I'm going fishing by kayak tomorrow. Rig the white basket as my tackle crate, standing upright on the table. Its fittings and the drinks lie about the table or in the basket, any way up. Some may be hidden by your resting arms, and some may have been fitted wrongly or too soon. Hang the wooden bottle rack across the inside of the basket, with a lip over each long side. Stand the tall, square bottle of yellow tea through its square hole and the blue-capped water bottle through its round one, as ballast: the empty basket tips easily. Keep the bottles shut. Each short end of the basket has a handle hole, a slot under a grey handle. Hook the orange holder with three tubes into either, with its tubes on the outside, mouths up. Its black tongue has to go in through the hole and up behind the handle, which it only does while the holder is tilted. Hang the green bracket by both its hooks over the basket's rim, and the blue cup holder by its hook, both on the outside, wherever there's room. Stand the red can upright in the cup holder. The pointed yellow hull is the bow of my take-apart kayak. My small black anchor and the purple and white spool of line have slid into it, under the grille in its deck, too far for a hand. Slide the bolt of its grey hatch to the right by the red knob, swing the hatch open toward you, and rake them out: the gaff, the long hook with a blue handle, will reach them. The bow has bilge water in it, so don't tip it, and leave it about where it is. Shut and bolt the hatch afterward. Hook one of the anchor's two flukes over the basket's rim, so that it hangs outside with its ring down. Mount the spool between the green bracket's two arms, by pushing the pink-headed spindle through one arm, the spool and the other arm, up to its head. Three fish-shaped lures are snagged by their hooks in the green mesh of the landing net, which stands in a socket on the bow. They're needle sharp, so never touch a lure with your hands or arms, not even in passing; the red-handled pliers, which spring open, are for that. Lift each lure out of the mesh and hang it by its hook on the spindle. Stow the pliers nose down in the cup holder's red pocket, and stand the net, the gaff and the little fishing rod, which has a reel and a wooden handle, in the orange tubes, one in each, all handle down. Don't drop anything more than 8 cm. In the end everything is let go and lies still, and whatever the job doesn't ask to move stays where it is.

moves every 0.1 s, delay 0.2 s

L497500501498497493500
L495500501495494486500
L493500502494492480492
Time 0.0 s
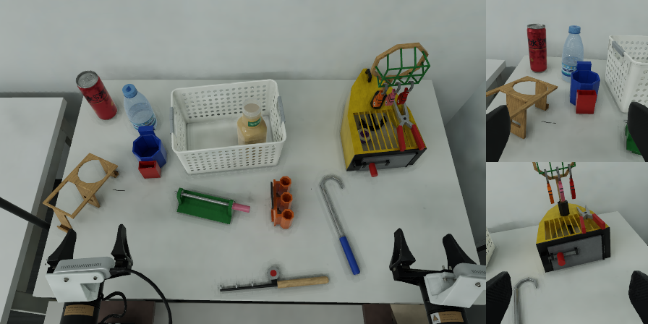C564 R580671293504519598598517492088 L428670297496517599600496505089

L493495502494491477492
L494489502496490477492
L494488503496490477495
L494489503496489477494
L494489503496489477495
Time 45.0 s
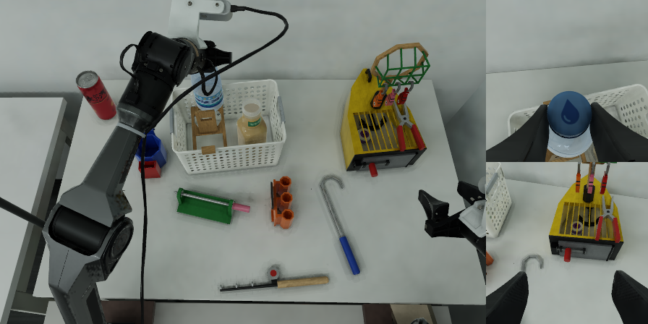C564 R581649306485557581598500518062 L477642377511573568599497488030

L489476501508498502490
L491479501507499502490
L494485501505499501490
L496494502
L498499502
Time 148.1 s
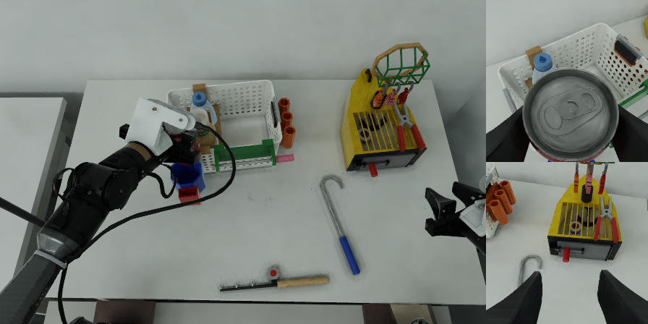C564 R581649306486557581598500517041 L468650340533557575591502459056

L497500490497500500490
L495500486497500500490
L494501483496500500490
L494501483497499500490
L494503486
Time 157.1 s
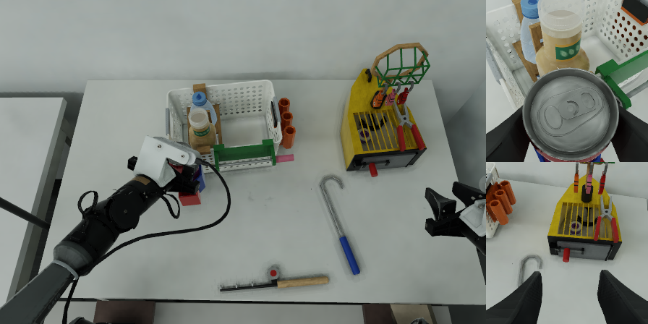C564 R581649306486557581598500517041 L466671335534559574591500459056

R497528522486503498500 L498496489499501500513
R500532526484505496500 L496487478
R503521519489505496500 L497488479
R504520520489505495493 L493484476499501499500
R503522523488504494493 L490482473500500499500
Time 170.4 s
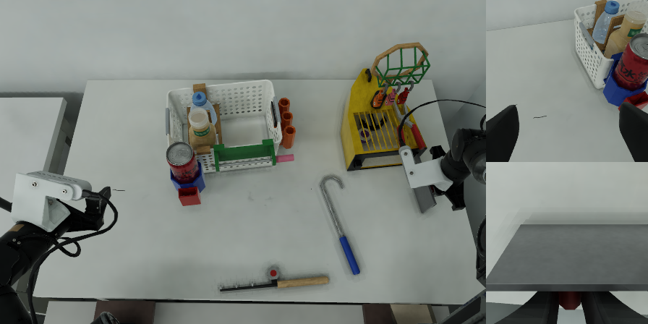C564 R609704329515599504489498599015 L429650310519557580597500477076

R500498499498497498506
R500495498499498498500
R500494498
R500495498
R499495499
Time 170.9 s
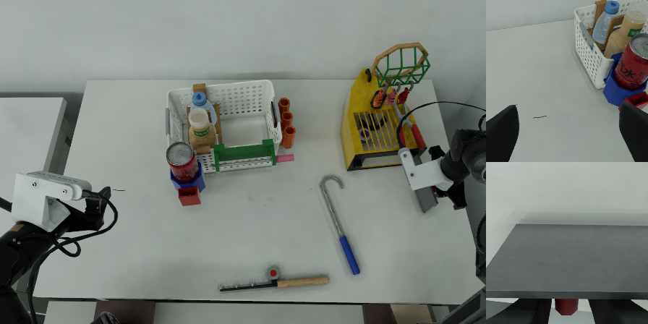C564 R610706329516599504485498599026 L429650310519557580597500477076

R499495499
R499497498
R500498498
hold
hold
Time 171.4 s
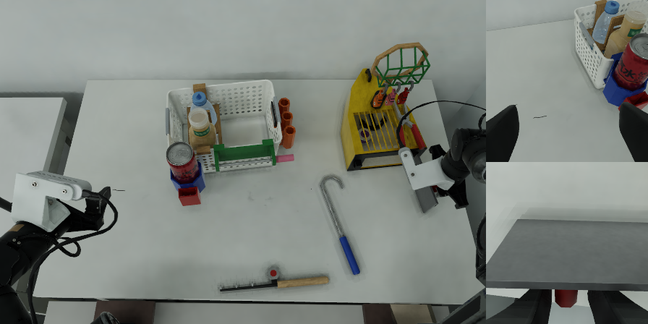C564 R610704329517598505484498599026 L429650310519557580597500477076

hold
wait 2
R497487499
R495474498
R492463494501504500500
R491460490503507501500
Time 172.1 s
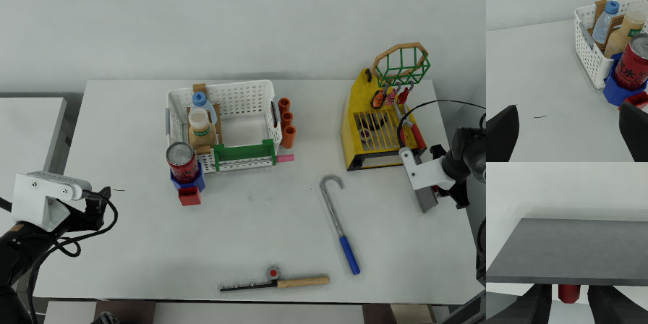C564 R610702329517598504484498599026 L429650310519557580597500477076

R483464483505513502500
R476468479508518504500
R468479476508521505500
R463488474508523506500
R474498482504516505500
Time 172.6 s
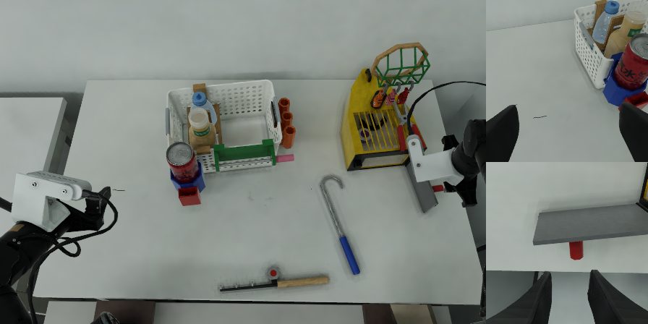C564 R604685324519598510497490599026 L429650310519557580597500477076

R473504483504516506500
R470507482505518506500
R464511478506522508500
R462513478507523509500
R474512488505516507500
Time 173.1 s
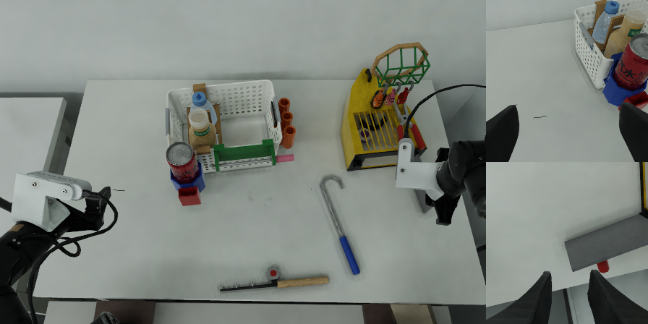C564 R590681314516598514526482595026 L429650310519557580597500477076

R474514488505517507505
R472517486505518508505
R477515489504515507500
R477517487503516508500
R474519485504518509500
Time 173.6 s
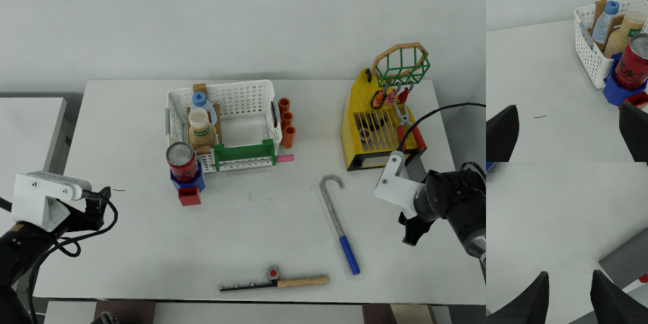C564 R579684306512598518549478584030 L429650310519557580597500477076

R471524479504521511500
R470525477504523512500
R472526477503524512500
R474525477502524512500
R482519486501517509500
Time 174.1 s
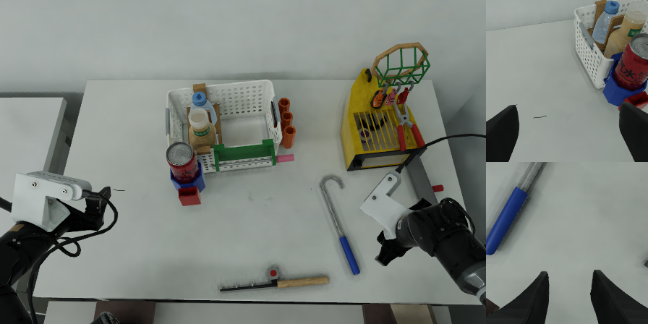C564 R571690297507597522569479570030 L429650310519557580597500477076

R484518488501515509500
R485518488501514509500
R485518487500514508500
R486516489499514508500
R488514491499513507500
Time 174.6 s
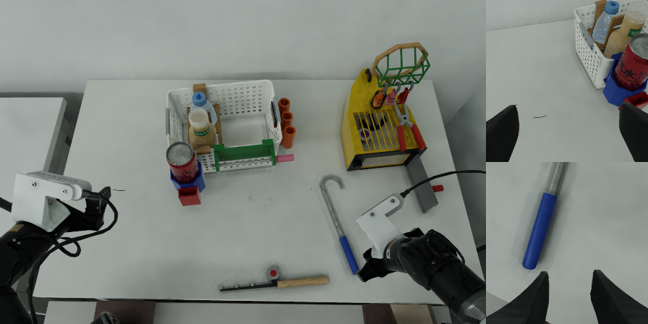C564 R565696289502597524585486551030 L429650310519557580597500477076

R490513493500511507500
R491512494500510506500
R491511496499508505500
R492510498499506504500
R491507499499508505500
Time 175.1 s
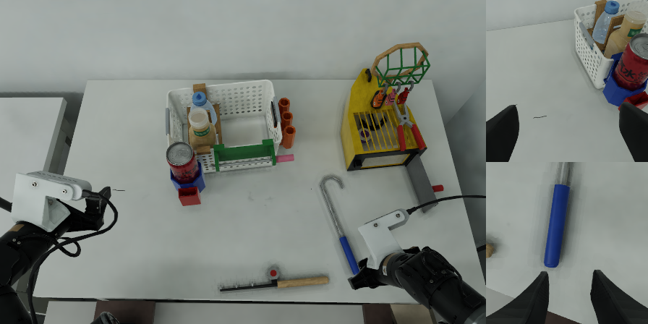C564 R561699284498597525593493536030 L429650310519557580597500477076

R489506499500511506500
R490505499500511506500
R492506501500508504500
R495506503500504502500
R496506503
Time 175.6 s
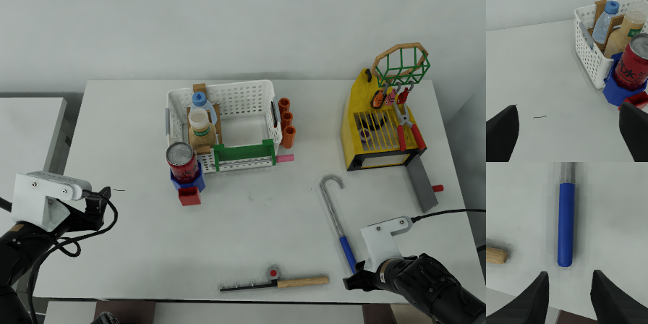C564 R559699282495596526597499525030 L429650310519557580597500477076

R497506503
R497507503
R497507503
R498506503
R499504502
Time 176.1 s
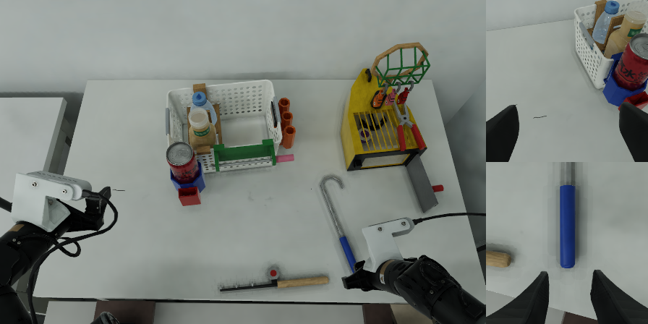C564 R558699283493596528597500523030 L429650310519557580597500477076

R499502501
hold
hold
hold
hold
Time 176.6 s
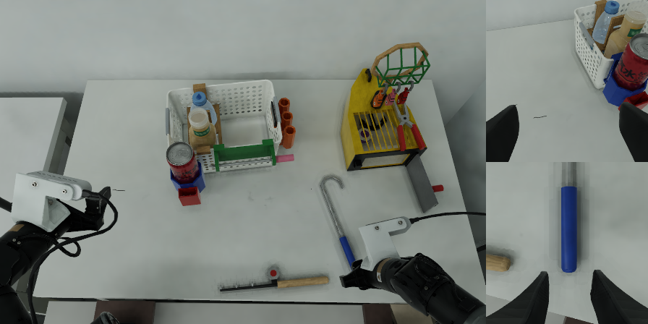C564 R558700283494596526597499523030 L429650310519557580597500477076

R499509503
R498518506
R498515505
R499514506
R499513506
R499514506
R500510504
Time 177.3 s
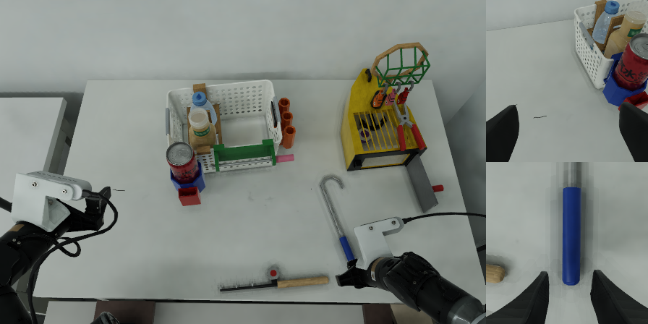C564 R557706285494596526597499524030 L429650310519557580597500477076

R500508504
R500507503
R501506503
R501506502
R501506502
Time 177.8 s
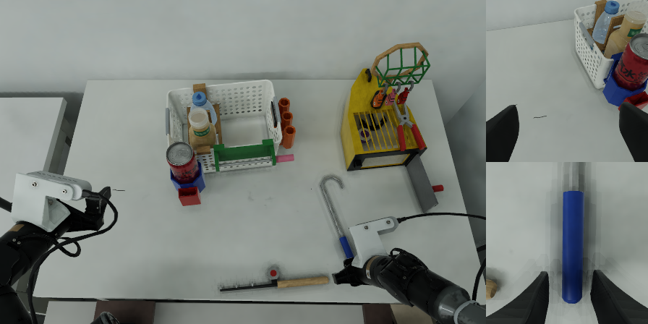C564 R557710286494596526597499525030 L429650310519557580597500477076

R501507501
R501507501
R501504501
R501502501
hold
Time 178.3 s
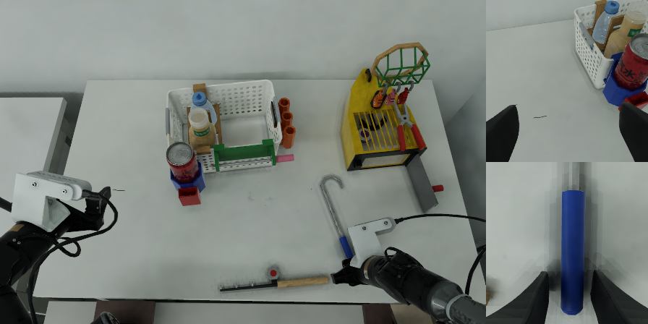C564 R557713287494596526597499525030 L429650310519557580597500477076

hold
hold
hold
hold
hold
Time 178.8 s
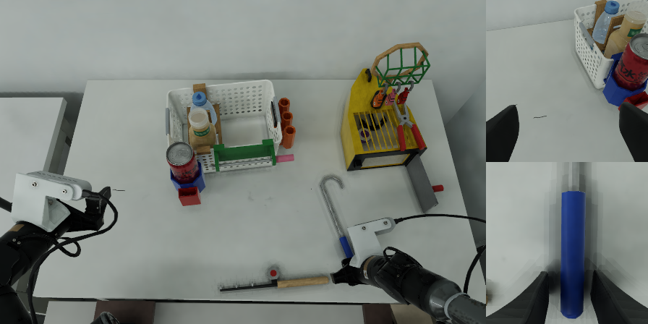C564 R557713287494596526597499524030 L429650310519557580597500477076

hold
R500498500502500501500
R500498500503500501500
R500497501505500502500
R499497501506499502500
R498496501506499502500
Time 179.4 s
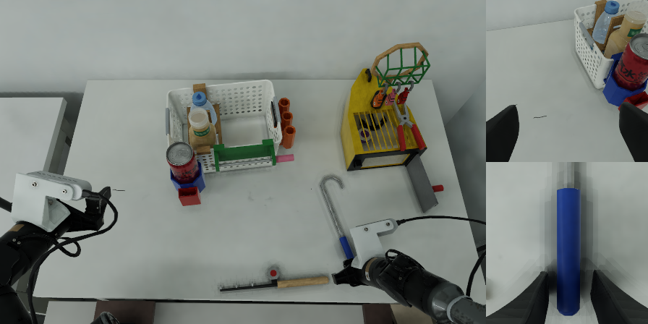C564 R558713287494596528597499523030 L429650310519557580597500477076

R497497501506499502500
R497498502505499502500
R496498502505499502500
R496499502505498501500
R496499502504499501500
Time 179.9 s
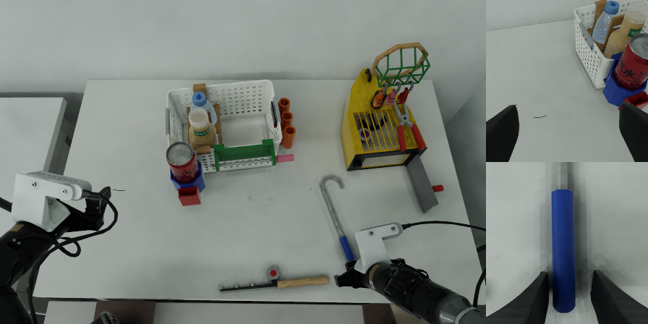C564 R558713287493593535597499522030 L429650310519557580597500477076

R497500501504499502500
R497500501503498501500
R497500501503498501500
R497499501503499501500
R498499501
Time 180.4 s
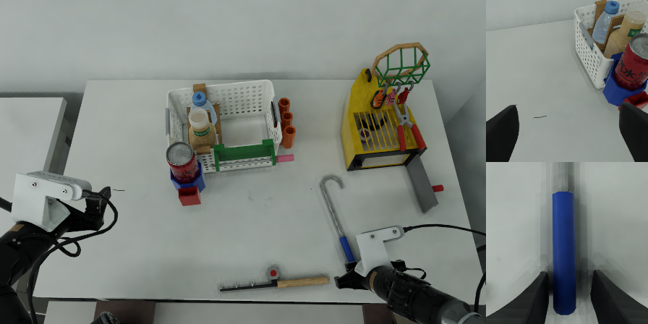C564 R558713287491592539597500522030 L429650310519557580597500477076

R498499501
R498499501
hold
hold
hold
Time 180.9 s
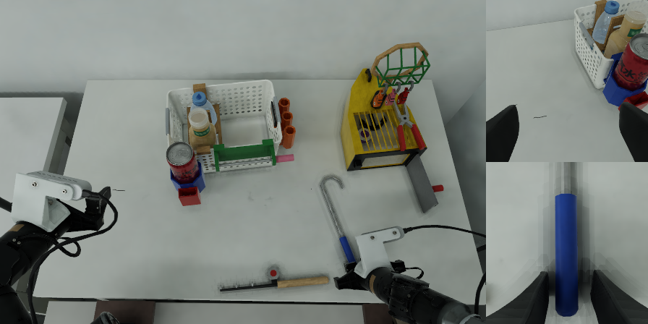C564 R558713287490591541597500523030 L429650310519557580597500477076

hold
R500500501500500500474
R500500501500500500474
R500500500500500500488
R499500500500499500490
